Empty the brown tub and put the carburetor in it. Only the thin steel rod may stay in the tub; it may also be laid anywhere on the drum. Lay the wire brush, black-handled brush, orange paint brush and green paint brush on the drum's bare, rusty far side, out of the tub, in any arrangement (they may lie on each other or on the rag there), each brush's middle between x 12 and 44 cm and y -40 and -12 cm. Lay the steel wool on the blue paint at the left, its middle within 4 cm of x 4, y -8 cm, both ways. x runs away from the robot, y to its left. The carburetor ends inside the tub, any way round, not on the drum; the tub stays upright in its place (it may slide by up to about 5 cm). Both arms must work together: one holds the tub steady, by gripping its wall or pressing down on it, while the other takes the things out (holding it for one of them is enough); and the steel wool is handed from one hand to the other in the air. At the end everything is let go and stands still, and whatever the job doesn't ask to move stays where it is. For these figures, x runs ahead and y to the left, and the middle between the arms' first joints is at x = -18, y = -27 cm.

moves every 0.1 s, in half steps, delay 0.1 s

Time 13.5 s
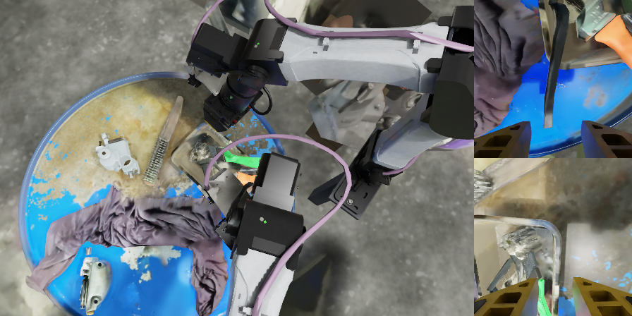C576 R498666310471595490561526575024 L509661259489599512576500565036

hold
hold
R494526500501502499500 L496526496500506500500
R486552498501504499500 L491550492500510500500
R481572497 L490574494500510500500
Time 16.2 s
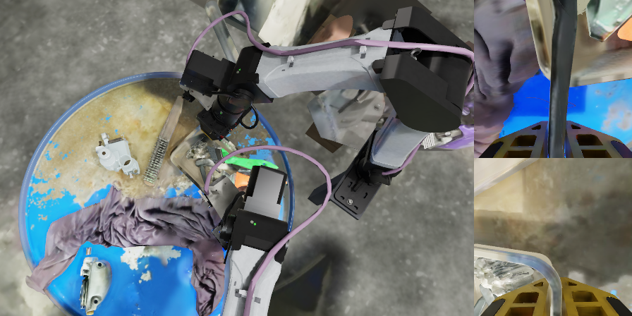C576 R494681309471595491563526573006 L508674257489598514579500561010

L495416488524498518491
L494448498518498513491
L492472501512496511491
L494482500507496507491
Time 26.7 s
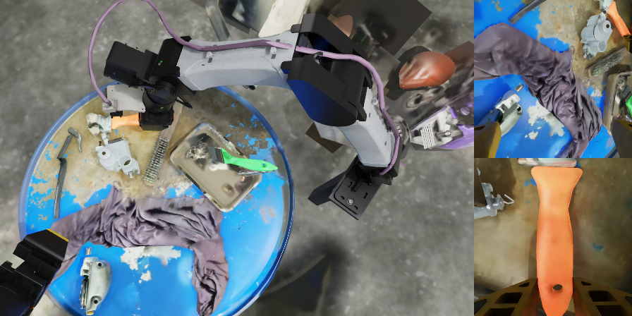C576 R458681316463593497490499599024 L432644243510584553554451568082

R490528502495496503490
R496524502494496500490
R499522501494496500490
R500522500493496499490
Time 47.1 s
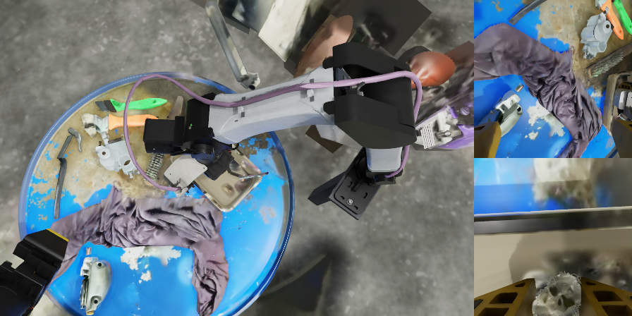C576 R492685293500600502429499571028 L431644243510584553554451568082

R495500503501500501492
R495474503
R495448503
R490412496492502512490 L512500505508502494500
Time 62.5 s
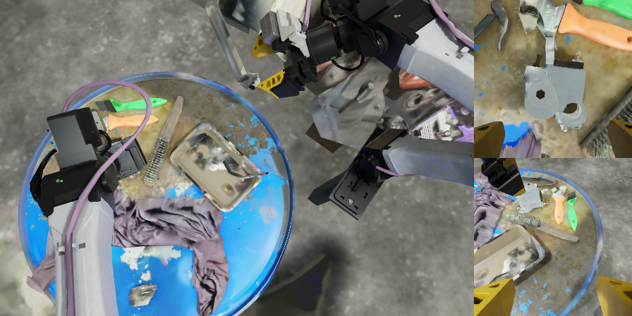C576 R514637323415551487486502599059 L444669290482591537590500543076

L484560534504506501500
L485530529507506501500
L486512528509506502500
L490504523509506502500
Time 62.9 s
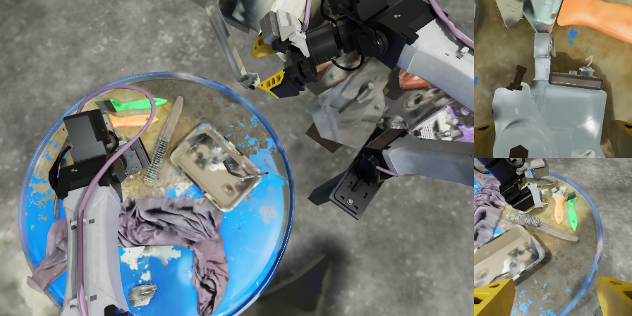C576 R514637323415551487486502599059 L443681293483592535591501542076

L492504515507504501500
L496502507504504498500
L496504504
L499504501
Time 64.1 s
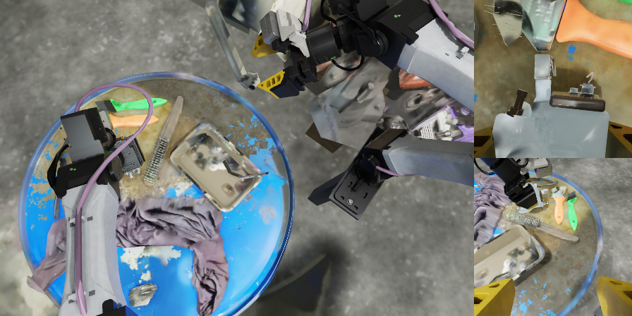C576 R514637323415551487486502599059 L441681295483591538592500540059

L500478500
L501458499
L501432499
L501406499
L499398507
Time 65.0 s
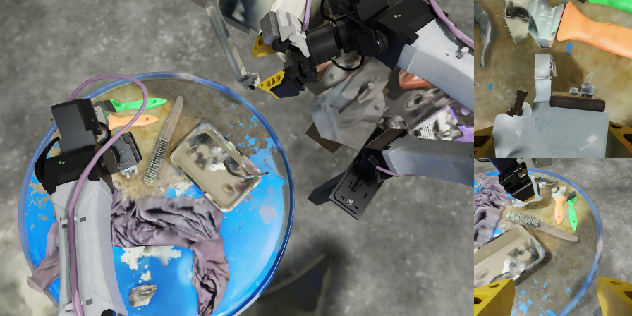C576 R514637323415551487486502599059 L442675294485593533592501540059

L498438511512500505490
L497436516513500506490
L495436517516500506490
L495440517516500506490
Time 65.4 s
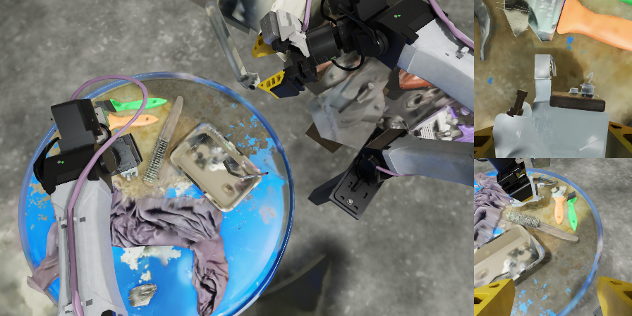C576 R514637323415551487486502599059 L442674293485593532592501540059

L495448512513500503490
L496452510512500505490
L496462510510500504490
L499478507506500502490
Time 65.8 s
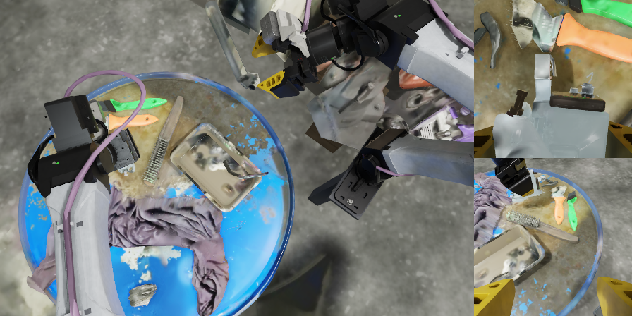C576 R514637323415551487486502599059 L442669294484592536592500540059

L499496504
L500506503
L500510500
L500510500
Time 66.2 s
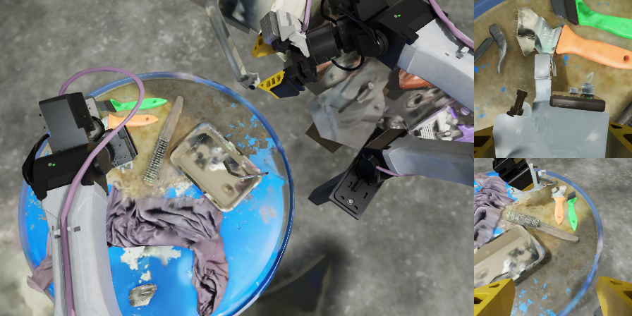C576 R514637323415551487486502599059 L442666295483591539592500540059

L500510500
L500510500
L500510500
L500510500
L500510500
L501510499
L524504497
L549500496499496499490
L596492491499492499490
L638480486497488500490
L662464483500484500490
L663454484504480501490
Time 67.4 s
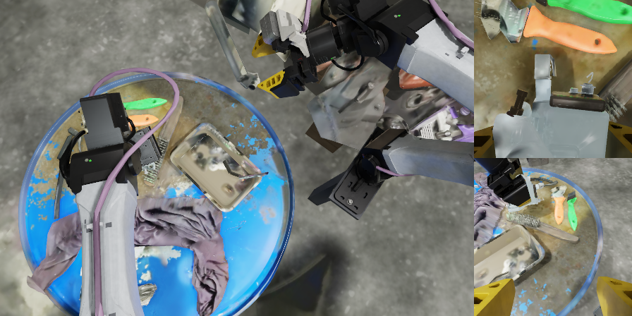C576 R514637323415551487486502599059 L457668295483592537592501540059

L650470475501476501490
L634494466497472503490
L603534463493470505490
L574564462492472506490
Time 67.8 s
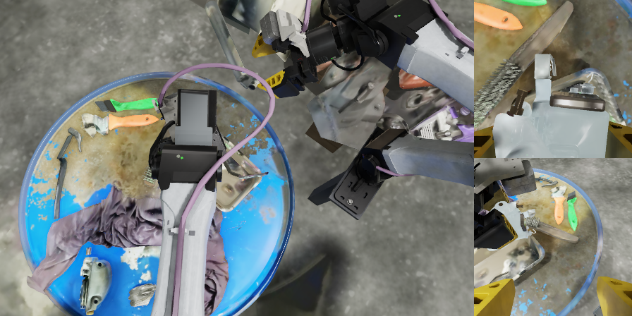C576 R514637323415551487486502599059 L486663297484590541590497542059

L529582467492476506490
L496588478493480507490
L474578487498482509490
L470570492496486510490
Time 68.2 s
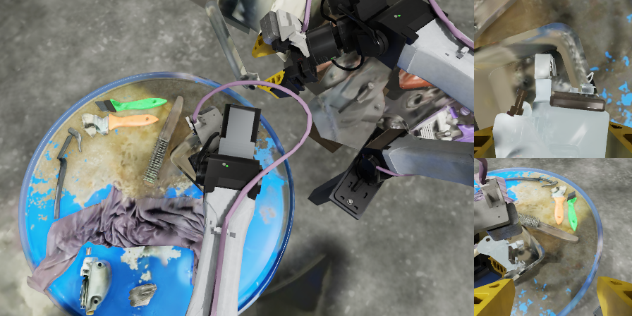C576 R514637323415551487486502599059 L497671293483591538588497547059

L475558492495488509490
L477548490493490507490
L478540486492492509490
L478538483492492509490
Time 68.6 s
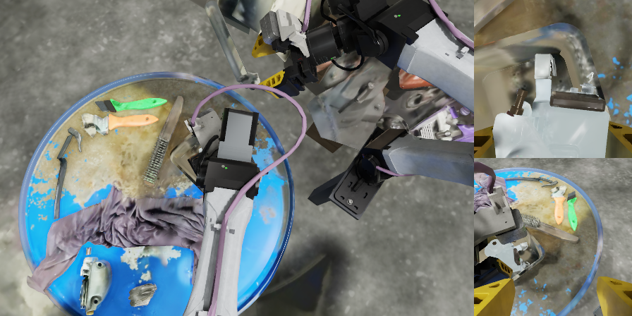C576 R514637323415551487486502599059 L496674294482590540587496549059

L478540480489492509490
L478538480489492509490
L482534481491494508514
L485524484492496506509
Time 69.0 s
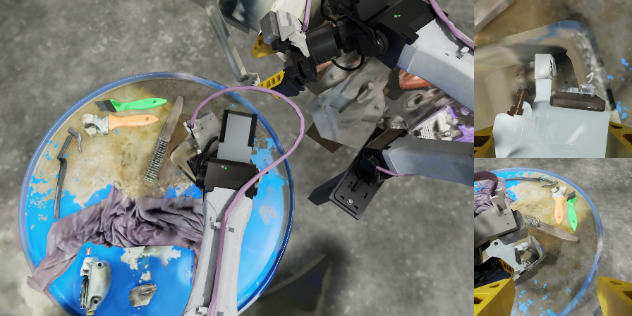C576 R514637323415551487486502599059 L495677294480590538586498551059

L491512489495498503508
L498512490
L505512488493502499500
L508512488493502499500
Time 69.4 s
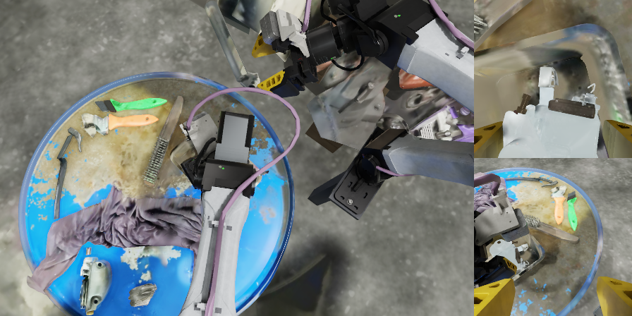C576 R514637323415551487486502599059 L492677293476589538585500553068

L508512488494502498500
L506512490494502498500
L504512490
L504510493
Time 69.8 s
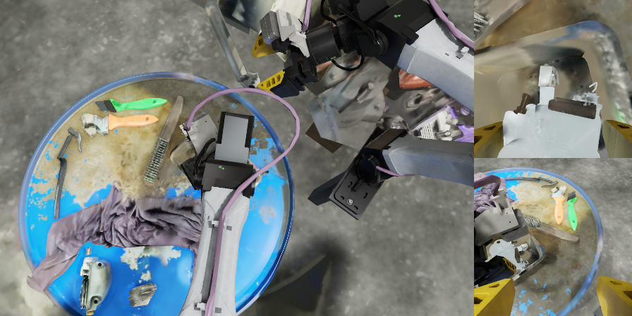C576 R514637323415551487486502599059 L492678293476590537585501553068

L504508496
L504506496
L504506496
L503506497
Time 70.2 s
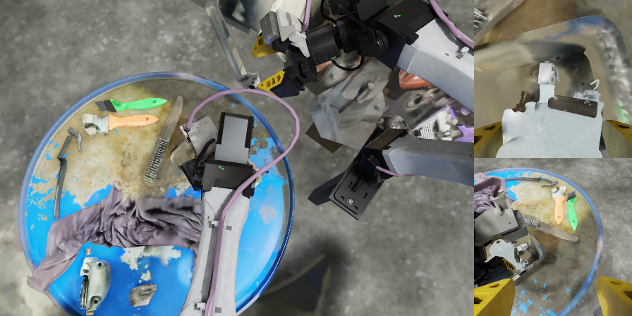C576 R514637323415551487486502599059 L492678292476590536585501553068

L501504499
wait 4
L500484500
L500464500
L501428501
L500392506
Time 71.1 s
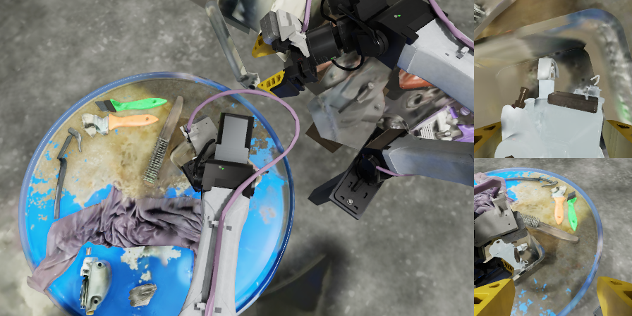C576 R514637323415551487486502599059 L493678291478591534585501552068

L498378509
L496378507506498502500
L496398499506498502500
L496416496
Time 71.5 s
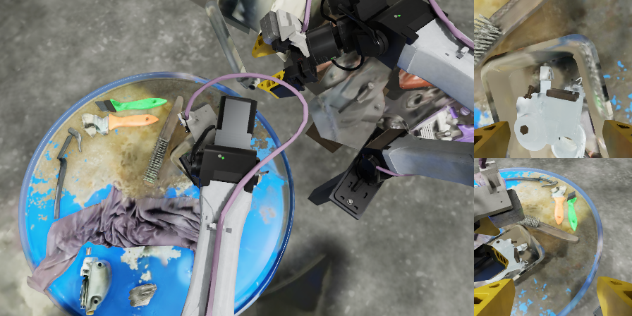C576 R514637323415551487486502599059 L493665293478591534585501552068

L494442492
L493452496
L495456503509498502500
L496454507510498504500
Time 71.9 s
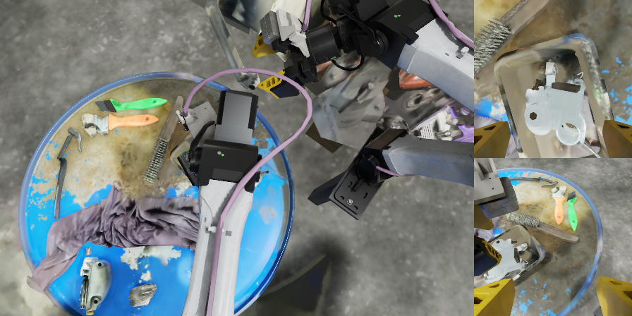C576 R514637323415551487486502599059 L493662291478592531585503552068

L496454510511498502500
L495454512511498502500
L496458510511498502500
L496466504509498502500
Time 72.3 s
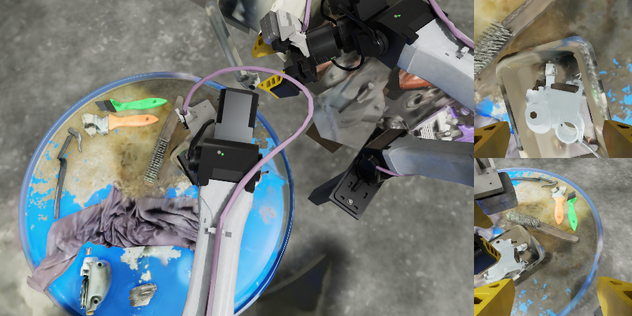C576 R514637323415551487486502599059 L493660292478592532585502552068

L494474500506498502500
L496480502
L496488502
hold
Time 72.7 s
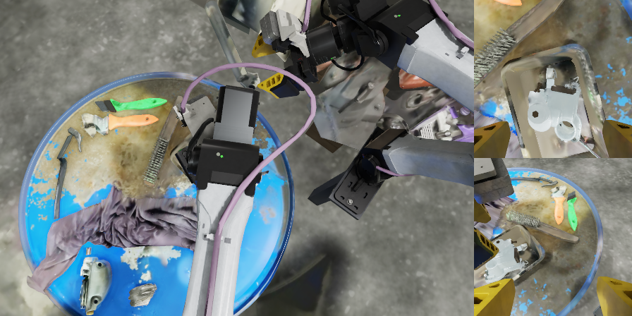C576 R514637323415551487486502599059 L493657292477591535585501553068

hold
hold
hold
hold
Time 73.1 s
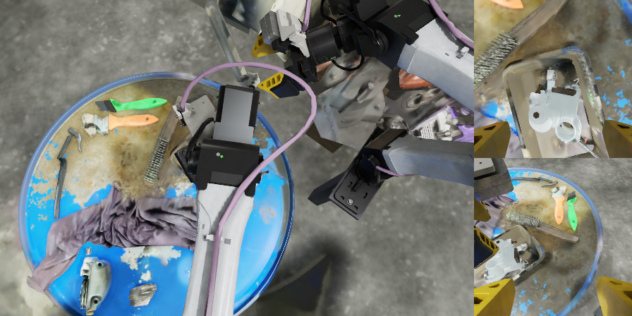C576 R514637323415551487486502599059 L493656293477591535585501553068

hold
hold
hold
hold
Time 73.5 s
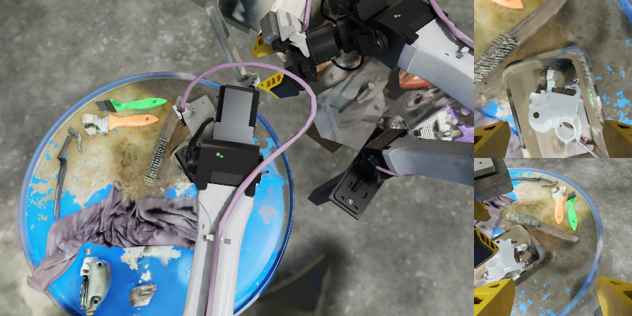C576 R514637323415551487486502599059 L493656293477591535585501553068

hold
hold
hold
hold
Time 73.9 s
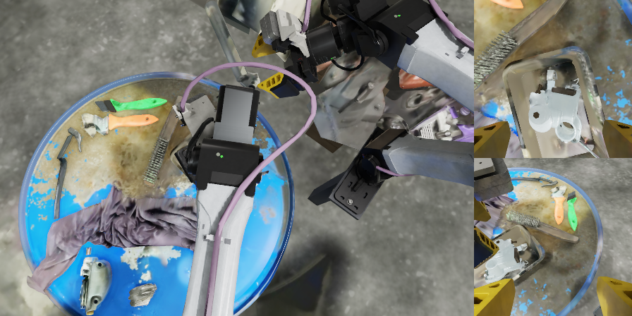C576 R514637323415551487486502599059 L493656293477591535585501553068

hold
hold
hold
hold
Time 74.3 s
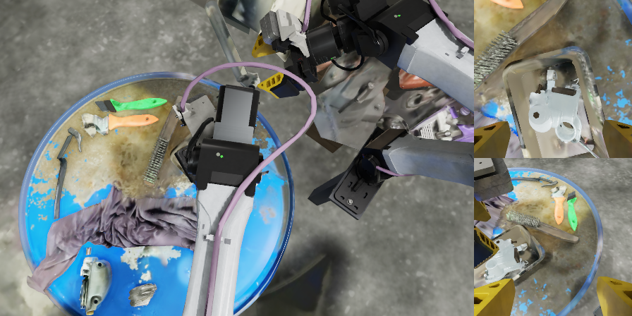C576 R514637323415551487486502599059 L493656293477591535585501553068

done
